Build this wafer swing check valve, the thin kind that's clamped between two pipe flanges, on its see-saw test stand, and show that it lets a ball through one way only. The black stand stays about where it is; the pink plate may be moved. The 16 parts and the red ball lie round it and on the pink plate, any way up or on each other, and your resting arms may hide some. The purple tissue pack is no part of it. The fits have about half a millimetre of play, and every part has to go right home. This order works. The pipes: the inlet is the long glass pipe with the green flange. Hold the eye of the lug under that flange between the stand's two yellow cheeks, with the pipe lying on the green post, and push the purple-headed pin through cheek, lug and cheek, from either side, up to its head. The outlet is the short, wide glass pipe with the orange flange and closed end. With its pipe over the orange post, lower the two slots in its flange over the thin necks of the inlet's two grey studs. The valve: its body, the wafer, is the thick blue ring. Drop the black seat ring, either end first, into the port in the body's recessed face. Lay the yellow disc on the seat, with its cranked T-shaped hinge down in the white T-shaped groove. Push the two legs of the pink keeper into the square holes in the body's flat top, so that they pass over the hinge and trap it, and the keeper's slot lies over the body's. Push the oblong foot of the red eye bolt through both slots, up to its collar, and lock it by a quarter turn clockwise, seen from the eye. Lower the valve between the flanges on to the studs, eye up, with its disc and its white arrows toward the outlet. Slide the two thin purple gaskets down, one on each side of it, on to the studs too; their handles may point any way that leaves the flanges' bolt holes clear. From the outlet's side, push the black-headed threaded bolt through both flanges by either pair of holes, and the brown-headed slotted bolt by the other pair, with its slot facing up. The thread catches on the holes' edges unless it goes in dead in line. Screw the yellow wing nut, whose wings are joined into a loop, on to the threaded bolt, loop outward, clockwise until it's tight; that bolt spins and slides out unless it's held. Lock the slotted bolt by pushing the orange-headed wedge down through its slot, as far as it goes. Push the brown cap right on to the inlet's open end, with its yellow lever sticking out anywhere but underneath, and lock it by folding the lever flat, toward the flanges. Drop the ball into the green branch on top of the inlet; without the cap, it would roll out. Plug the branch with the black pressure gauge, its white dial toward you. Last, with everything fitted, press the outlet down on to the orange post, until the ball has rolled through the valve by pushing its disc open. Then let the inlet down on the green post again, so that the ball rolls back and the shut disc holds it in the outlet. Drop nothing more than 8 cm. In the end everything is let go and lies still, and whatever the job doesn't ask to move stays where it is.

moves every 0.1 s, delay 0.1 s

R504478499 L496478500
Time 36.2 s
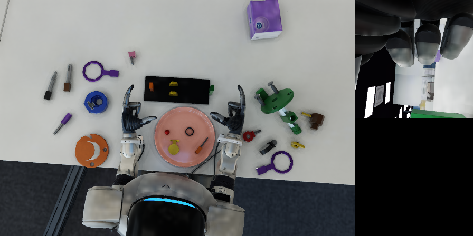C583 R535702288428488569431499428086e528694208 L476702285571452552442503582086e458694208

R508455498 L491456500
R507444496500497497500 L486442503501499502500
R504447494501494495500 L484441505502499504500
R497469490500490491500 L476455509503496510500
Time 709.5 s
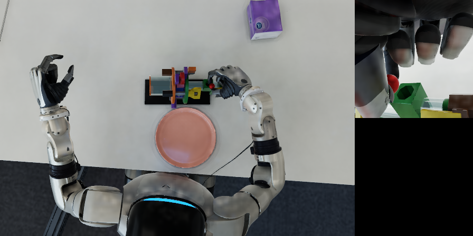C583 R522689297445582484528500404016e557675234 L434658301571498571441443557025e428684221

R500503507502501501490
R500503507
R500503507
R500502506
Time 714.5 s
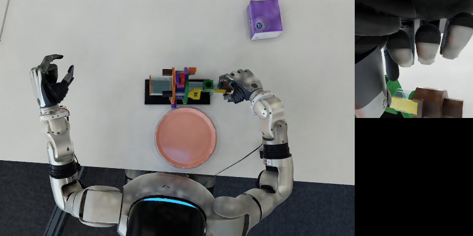C583 R531691293456588486531500405021e561672229 L434658301571498571441443557025e428684221

R519496478510494490500
R519497479510494489500
R522499477511494488500
R521500478510495488500
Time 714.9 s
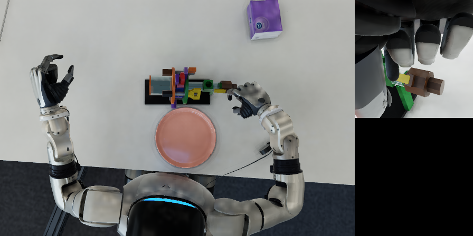C583 R540693282470595489538501407021e565669218 L434658301571498571441443557025e428684221

R521501479511494488500
R522502479511494488500
R522503479510494488500
R521504480510494488500
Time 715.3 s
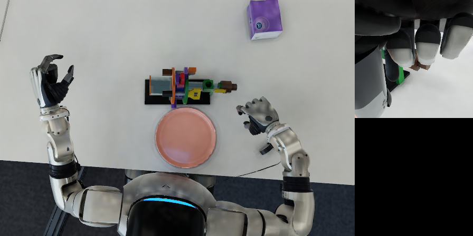C583 R546696273483598495543503410021e567665209 L434658301571498571441443557025e428684221

R523506479510494487500
R523507479509494488500
R524508479510494487500
R524510479510494487500
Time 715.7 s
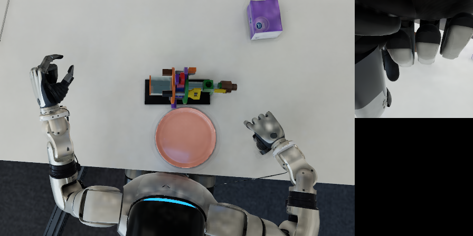C583 R553700264497600502550503413021e567662201 L434658301571498571441443557025e428684221

R525512479509495487500
R517506488506496492500
R514507490505497493500
R513508490504498494500
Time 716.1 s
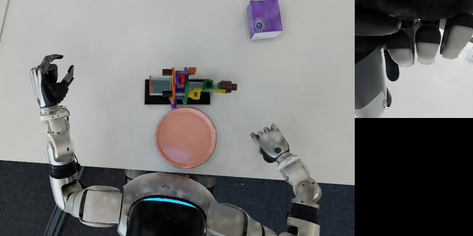C583 R559705257510599510555503417021e565662195 L434658301571498571441443557025e428684221

R513510487504498494500
R512507490503499495500
R510506492503499496500
R509505494503500497500
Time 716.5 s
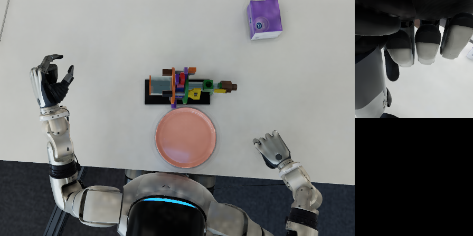C583 R563708253516598513558501419021e564662192 L434658301571498571441443557025e428684221

R508505494502500498500
R507504493502500498500
R507504493
R506504493502500498500
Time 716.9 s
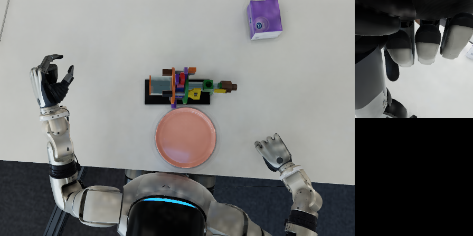C583 R564710252519597515559501419021e563662191 L434658301571498571441443557025e428684221

R505502496
R503501497
R502499499
R502499499
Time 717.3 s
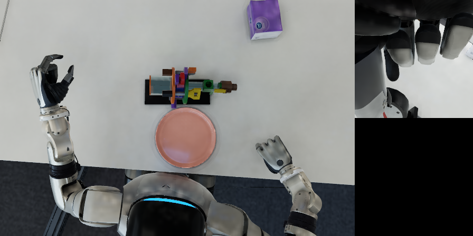C583 R565711251521596516559501419021e563662190 L434658301571498571441443557025e428684221

R502499498
R501499498
R501500499
hold
hold
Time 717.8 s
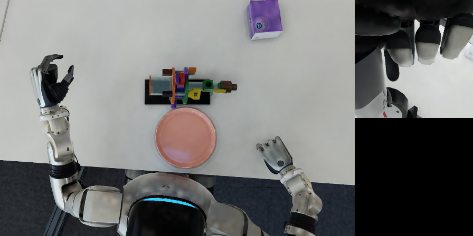C583 R566711250521596517559501419021e563662190 L434658301571498571441443557025e428684221

hold
hold
R501505500
R502509502
R502512501
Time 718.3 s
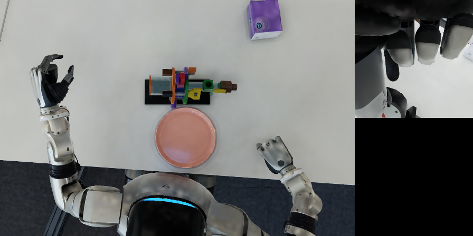C583 R566711251520596517559502419021e563663190 L434658301571498571441443557025e428684221

R502511500
R501510499
R501509500
R501509500
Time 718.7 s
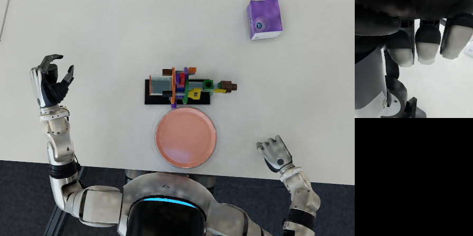C583 R567714251520596517559502419021e563664192 L434658301571498571441443557025e428684221

R501508500
R500506500
R500504499
R499502500499499501476
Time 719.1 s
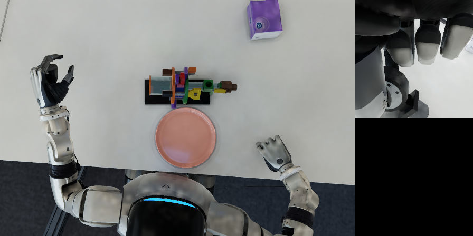C583 R567716252520596517559502419021e563666193 L434658301571498571441443557025e428684221

R499501500499499501476
R499501500499499500490
R499501499499499500490
R499500499499499500490
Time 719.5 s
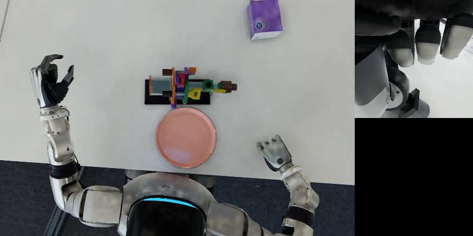C583 R567717252520597517559502419013e563666193 L434658301571498571441443557025e428684221

hold
hold
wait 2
R499487499
R498473499
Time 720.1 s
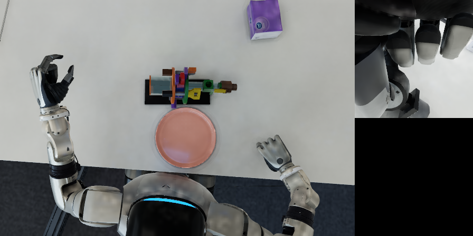C583 R567717251520597516560501420013e563665193 L434658301571498571441443557025e428684221

R491461503500503508490
R483458509500506514490
R478462512498508519490
R476466514497508520490
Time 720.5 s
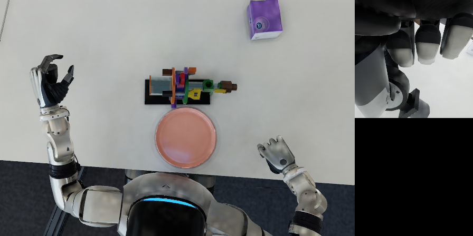C583 R563705250510599509556502417013e565659192 L434658301571498571441443557025e428684221

R476470516497509521490
R475472517497509522490
R476474519497509522490
R476476519495509522490
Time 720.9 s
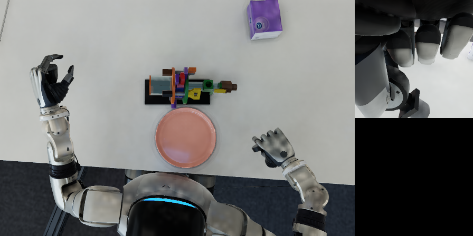C583 R555696255488599503547508412013e566656194 L434658301571498571441443557025e428684221

R477478520495509522490
R477479521495510522490
R477480523494510522490
R478482524494510522490
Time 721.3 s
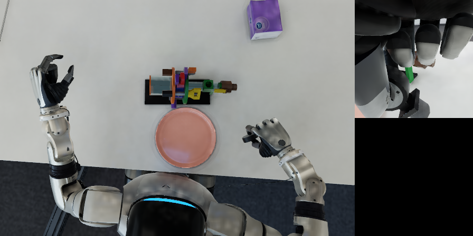C583 R548690261468595499538512408013e568655198 L434658301571498571441443557025e428684221

R479484525493510522490
R479487525493510521490
R480488526492509521490
R480490527492509522490
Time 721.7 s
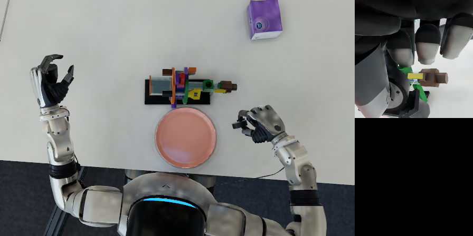C583 R540684272444583497525513404013e569658205 L434658301571498571441443557025e428684221

R480492529492509522490
R481493531491510521490
R482495533491510520490
R483496533492509520490
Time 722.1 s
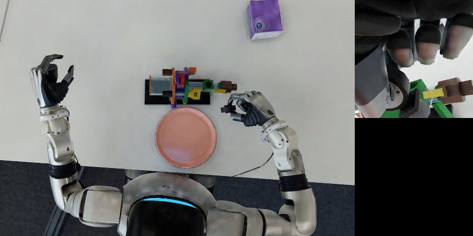C583 R533681281427568496515510402013e568664212 L434658301571498571441443557025e428684221

R489498523494507514490
R492498521495506511490
R493497521496505510490
R491496523497505511490
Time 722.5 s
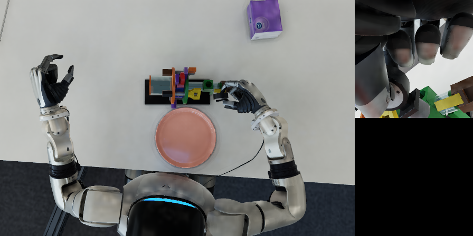C583 R529681289417555497506504400013e565669220 L434658301571498571441443557025e428684221

R493497519497504509490
R496497513499503506490
R497497511500502505490
R497498510500502504490
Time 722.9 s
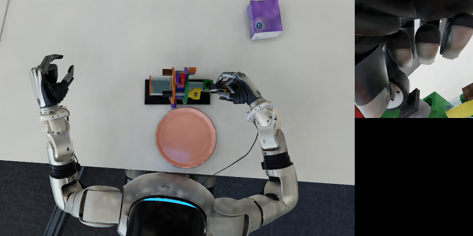C583 R527682294412548498502501400013e563672224 L434658301571498571441443557025e428684221

R496498511501502504490
R497499511501502504490
R497499511501502503490
R497498511501501503490
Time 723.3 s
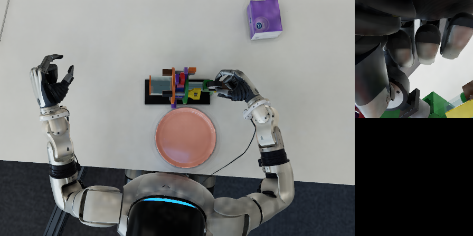C583 R526683297410544499500499400013e561673226 L434658301571498571441443557025e428684221

R497497508
R498496506
R498494504
R498494504
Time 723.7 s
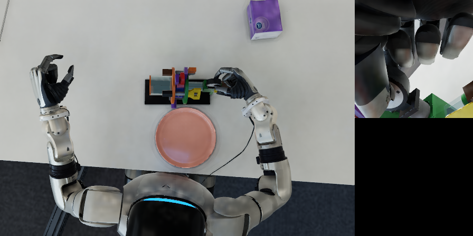C583 R526684298409542500500498400013e560674228 L434658301571498571441443557025e428684221

R498494503
R498494503
R499495503
R499496502
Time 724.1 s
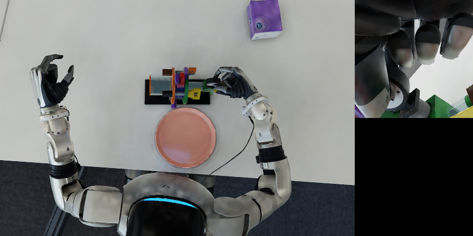C583 R525683299409541500500499400013e560674228 L434658301571498571441443557025e428684221

R500498501
hold
hold
R500500502499501499490
R499502502498502499490
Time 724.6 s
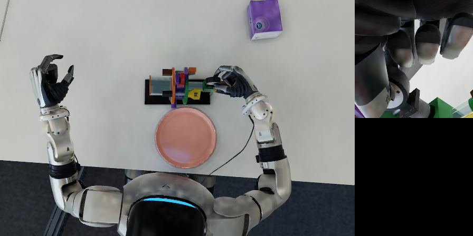C583 R525683299409541500500499400013e560674228 L434658301571498571441443557025e428684221

R499504502498502499490
R498505500
R498506500
R499506499
